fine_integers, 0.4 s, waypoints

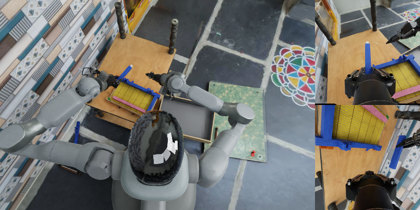R 562 109 497, 49 61 -61, -6 73 68, 0. L 505 262 517, 62 -28 -73, -54 -83 -15, 20. Camera -41 0 1533, 36 2 -93, 9 -100 2
56178,10878,49665,1834,24408,9844,0,50526,26162,51688,27137,-8982,11185,1990

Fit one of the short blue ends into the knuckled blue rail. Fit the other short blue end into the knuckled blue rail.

52890,14401,46432,4361,27137,7188,0,43833,33251,43939,28991,-5390,7867,0
